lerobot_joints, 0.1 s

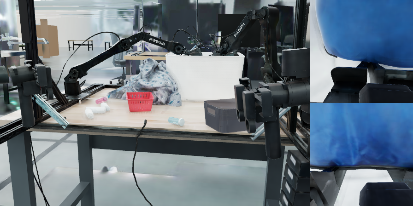R joints -48 100 53 -40 -2 -48, 219 -269 21, 2 5 -100, 100 -5 2, 80. L joints 20 152 132 -52 -17 24, 220 -79 25, 37 -21 -90, -92 3 -39, 0. Camera -1329 -149 316, 96 15 -22, 16 -99 0
{"right_j1.pos": -48.3, "right_j2.pos": 100.4, "right_j3.pos": 53.2, "right_j4.pos": -40.2, "right_j5.pos": -1.9, "right_j6.pos": -47.6, "right_grip.pos": 100, "left_j1.pos": 19.5, "left_j2.pos": 151.7, "left_j3.pos": 132.2, "left_j4.pos": -52.0, "left_j5.pos": -16.6, "left_j6.pos": 24.0, "left_grip.pos": 0}

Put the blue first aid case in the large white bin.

{"right_j1.pos": -48.5, "right_j2.pos": 99.9, "right_j3.pos": 53.8, "right_j4.pos": -41.9, "right_j5.pos": -1.5, "right_j6.pos": -48.4, "right_grip.pos": 100, "left_j1.pos": 19.7, "left_j2.pos": 149.4, "left_j3.pos": 128.0, "left_j4.pos": -49.5, "left_j5.pos": -15.8, "left_j6.pos": 24.7, "left_grip.pos": 0}
